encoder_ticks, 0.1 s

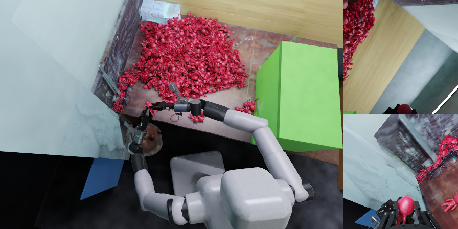R joints 68 -1 -98 -50 117 9 16, 509 285 201, 24 93 -26, 60 -36 -71, 29. L joints -1 29 1 -60 -137 61 -27, 497 309 186, 80 -47 38, -2 61 79, 25. Camera 168 219 1221, 26 -4 -97, -15 -99 0
2819,2034,928,1478,3381,2147,2232,29,2033,2383,2062,1366,484,2740,1744,25

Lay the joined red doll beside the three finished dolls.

2816,2026,927,1482,3381,2147,2229,18,2029,2383,2065,1366,488,2749,1742,16
